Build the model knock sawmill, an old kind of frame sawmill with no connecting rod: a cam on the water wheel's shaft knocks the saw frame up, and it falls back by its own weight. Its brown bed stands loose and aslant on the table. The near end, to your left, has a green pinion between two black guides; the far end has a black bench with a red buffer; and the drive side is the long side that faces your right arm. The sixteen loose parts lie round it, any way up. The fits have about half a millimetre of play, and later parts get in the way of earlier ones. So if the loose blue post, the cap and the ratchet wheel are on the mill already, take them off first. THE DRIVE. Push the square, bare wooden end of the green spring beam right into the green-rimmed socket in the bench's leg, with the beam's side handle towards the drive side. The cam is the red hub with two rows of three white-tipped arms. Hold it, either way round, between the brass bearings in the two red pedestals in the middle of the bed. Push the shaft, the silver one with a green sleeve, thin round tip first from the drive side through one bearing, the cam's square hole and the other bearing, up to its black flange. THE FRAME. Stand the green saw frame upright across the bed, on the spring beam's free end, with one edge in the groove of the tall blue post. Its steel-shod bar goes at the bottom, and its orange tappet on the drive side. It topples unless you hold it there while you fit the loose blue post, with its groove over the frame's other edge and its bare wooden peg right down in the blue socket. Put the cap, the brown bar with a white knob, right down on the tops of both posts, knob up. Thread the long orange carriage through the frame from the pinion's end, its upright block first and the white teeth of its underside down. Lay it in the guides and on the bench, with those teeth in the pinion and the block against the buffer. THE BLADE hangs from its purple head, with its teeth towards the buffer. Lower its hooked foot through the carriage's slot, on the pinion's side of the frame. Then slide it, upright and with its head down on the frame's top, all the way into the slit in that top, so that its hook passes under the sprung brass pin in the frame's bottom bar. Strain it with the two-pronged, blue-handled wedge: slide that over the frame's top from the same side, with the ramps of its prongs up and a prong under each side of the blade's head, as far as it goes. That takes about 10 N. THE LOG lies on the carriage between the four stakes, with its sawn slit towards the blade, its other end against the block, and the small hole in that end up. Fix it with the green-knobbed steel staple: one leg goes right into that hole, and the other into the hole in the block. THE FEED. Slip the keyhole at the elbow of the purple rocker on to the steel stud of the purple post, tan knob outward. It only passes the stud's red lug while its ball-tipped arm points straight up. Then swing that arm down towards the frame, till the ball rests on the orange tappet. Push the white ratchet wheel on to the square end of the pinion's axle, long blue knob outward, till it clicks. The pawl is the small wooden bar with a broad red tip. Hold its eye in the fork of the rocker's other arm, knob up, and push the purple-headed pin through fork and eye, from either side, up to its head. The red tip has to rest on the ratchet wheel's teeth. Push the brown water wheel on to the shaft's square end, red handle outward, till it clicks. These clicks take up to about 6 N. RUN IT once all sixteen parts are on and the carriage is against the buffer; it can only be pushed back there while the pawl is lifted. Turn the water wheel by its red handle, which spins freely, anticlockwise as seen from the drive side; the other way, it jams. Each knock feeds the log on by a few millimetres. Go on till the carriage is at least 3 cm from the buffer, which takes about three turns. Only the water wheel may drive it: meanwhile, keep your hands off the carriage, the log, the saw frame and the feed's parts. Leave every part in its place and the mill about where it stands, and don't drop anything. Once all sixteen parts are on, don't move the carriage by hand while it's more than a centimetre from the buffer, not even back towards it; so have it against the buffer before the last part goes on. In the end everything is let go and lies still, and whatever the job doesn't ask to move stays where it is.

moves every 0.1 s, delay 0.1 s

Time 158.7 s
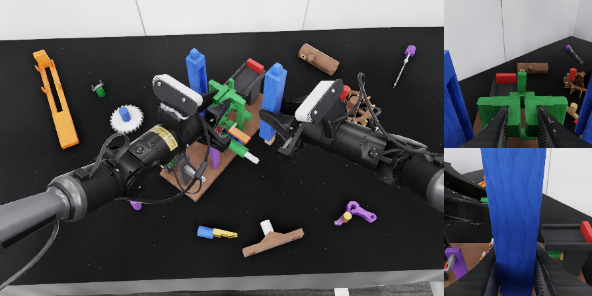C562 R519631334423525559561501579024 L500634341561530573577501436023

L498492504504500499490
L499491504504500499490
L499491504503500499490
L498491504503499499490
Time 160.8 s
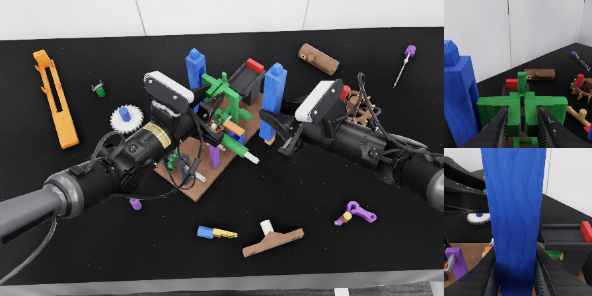C562 R519631334423525559561501579024 L498632344561525575577502437023

L500507498
L501507498
L501506498
L500505499
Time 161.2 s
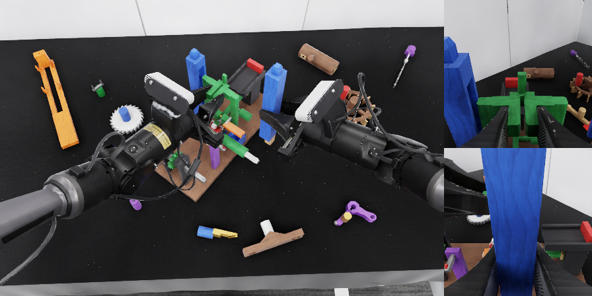C562 R519631334423525559561501579024 L498633343561526575577502436023

L500503500
hold
hold
hold
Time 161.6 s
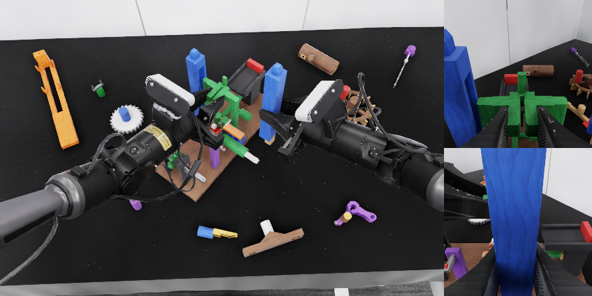C562 R519631334423525559561501579024 L498634343561527574577502436023

hold
L499500501500501499490
L498500502
L497500503
L497500502
L495500503
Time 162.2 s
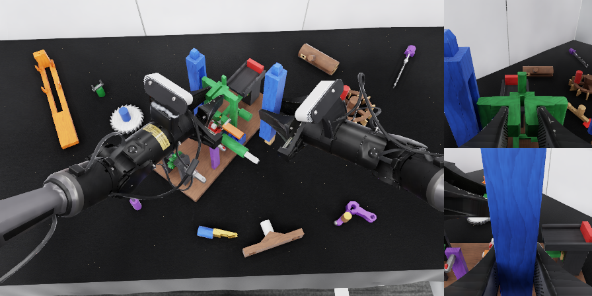C562 R519631334423525559561501579024 L497634344562526574576502435023

L494500505
L495500504
L495500504500499500490
L494500505
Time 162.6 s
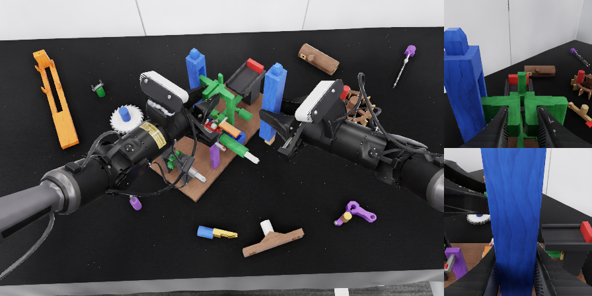C562 R519631334423525559561501579024 L495634345562526574576502435023

L495500504
L495500504
L494500505500498501490
L494500505
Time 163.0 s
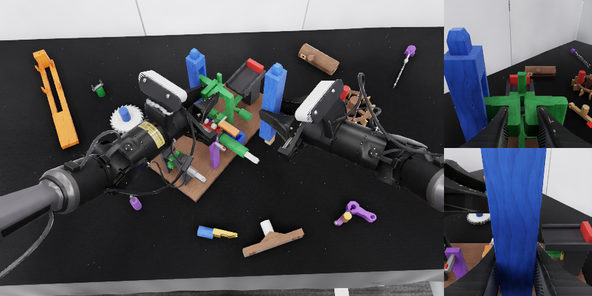C562 R519631334423525559561501579024 L495634345562526574576501435023

L494500505
L494500505
L494500505
L494500505
L495500504
L495500504
L495500504
L497500503500498500509
L499501501500499500500
L501501500
L502501498
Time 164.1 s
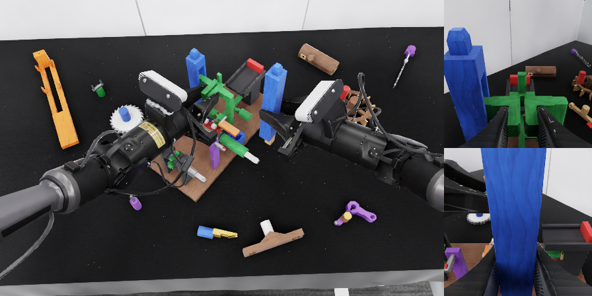C562 R519631334423525559561501579024 L495634345562526574576501436023

L502501498
L501501499
L501501499
L501501498
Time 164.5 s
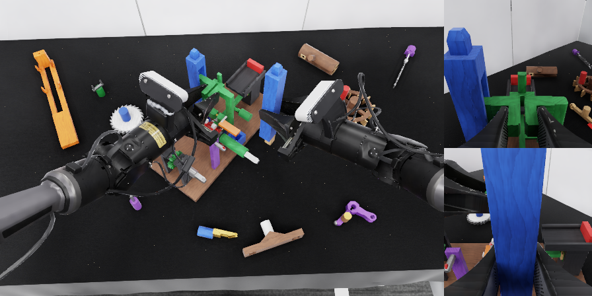C562 R519631334423525559561501579024 L495634345561526575577501436023

L501501498
L501501499
L501501499
L501501499
L501501499
L501501499
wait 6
R497501501
R494502501
R493503501501501500490
R492504503
R493507504
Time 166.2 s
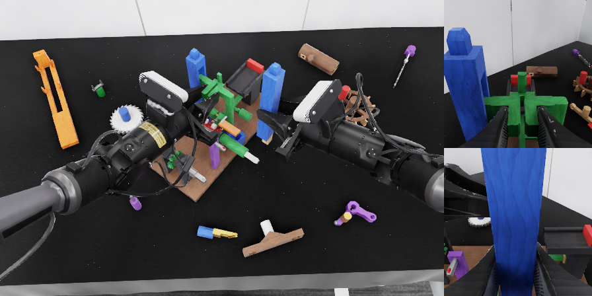C562 R517630334423523559561500579024 L495634345561526575577501436023

R494509504
R494509504499502499490
R493508504
R493507504
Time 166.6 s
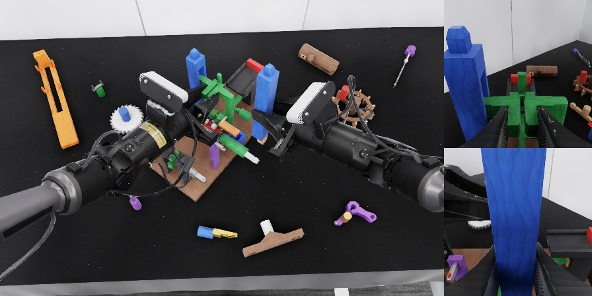C562 R515631335423523560562501579024 L495634345561526575577501436023

R493508504499502500490
R492507505
R493507505
R493507505
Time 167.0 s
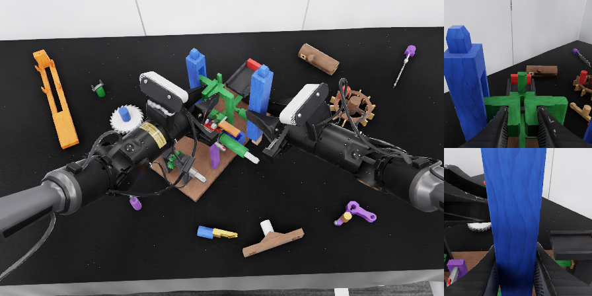C562 R513632335424522561562502578024 L495634345561526575577501436023

R492506505
R493505505
R493506506
R493506507
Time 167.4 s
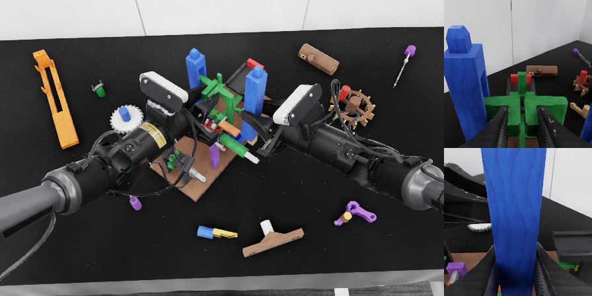C562 R511633336424523561563502578024 L495634345561526575577501436023

R493506506
R493506506
R492506506
R493506506
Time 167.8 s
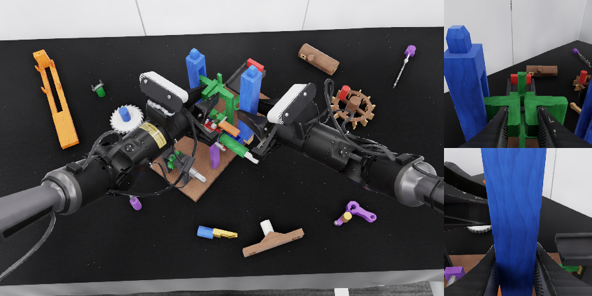C562 R509634337424523561563502578024 L495634345561526575577501436023

R493506506501501499490
R492506507
R493505507
R495503505
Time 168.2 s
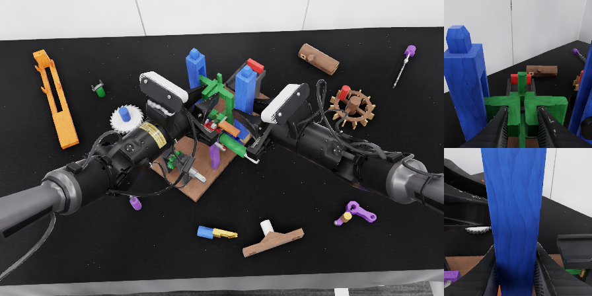C562 R507636338424523561563501577024 L495634345561526575577501436023

R496502503
R497501502
R497502502
R498502502
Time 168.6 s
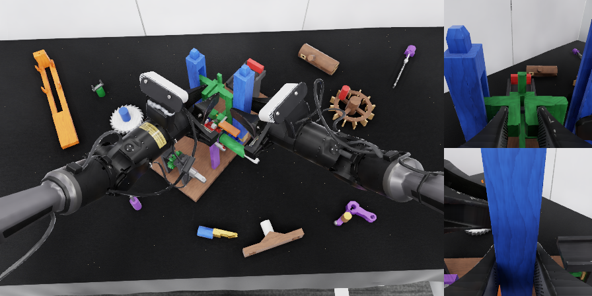C562 R506635338424522562563501577024 L495634345561526575577501436023

R498502502
R499502501
hold
hold
